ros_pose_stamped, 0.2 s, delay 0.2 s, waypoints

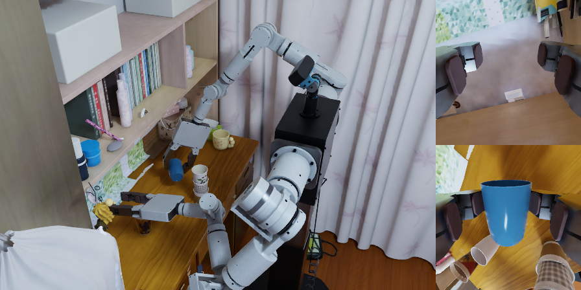R 638 -148 110, 35 21 -91, -74 -53 -41, 70. L 697 252 202, 98 8 -15, -4 96 27, 101. Base. Camera -193 1272 1369, 32 -76 -56, -92 -39 0
right_pose: {position: {x: 0.6385, y: -0.1481, z: 0.1104}, orientation: {x: -0.868, y: 0.451, z: -0.107, w: 0.179}}
right_gripper: {position: 0.0705}
left_pose: {position: {x: 0.6972, y: 0.2518, z: 0.2015}, orientation: {x: 0.075, y: 0.756, z: 0.118, w: 0.640}}
left_gripper: {position: 0.1012}
base: {forward: 0.0000, left: 0.0000, turn_left: 0.000}

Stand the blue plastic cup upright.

right_pose: {position: {x: 0.6534, y: -0.1513, z: 0.1182}, orientation: {x: -0.888, y: 0.297, z: -0.236, w: 0.260}}
right_gripper: {position: 0.0696}
left_pose: {position: {x: 0.6975, y: 0.2512, z: 0.2024}, orientation: {x: 0.073, y: 0.757, z: 0.117, w: 0.638}}
left_gripper: {position: 0.1014}
